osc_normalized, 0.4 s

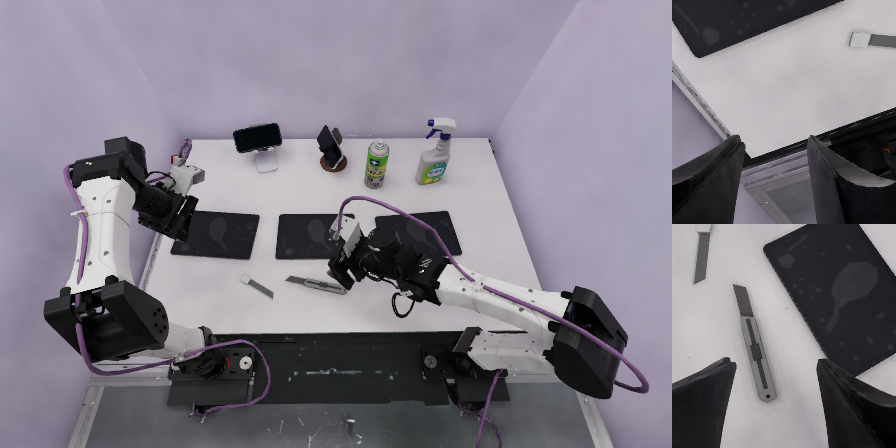R 212 1 150, 43 76 -49, 87 -49 1, 62. L 257 373 212, 26 -11 -96, -42 -91 -1, 45. Camera -112 9 857, 52 -1 -86, -1 -100 0

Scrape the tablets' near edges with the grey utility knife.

[-0.026, 0.174, -0.459, -0.219, 0.116, 0.274, -0.29, 0.018, 0.103, 0.038, -0.003, 0.019, 0.096, -0.07]
